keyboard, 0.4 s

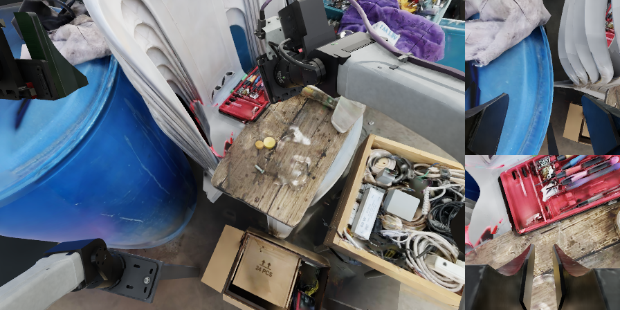R 45 450 386, -40 71 58, 87 8 49, 21. L -313 254 282, 16 57 80, 98 0 -19, 87. Camera 558, -9 89 44, 99 10 0

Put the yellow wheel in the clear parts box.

R> a3 f11 s29 q15 l6
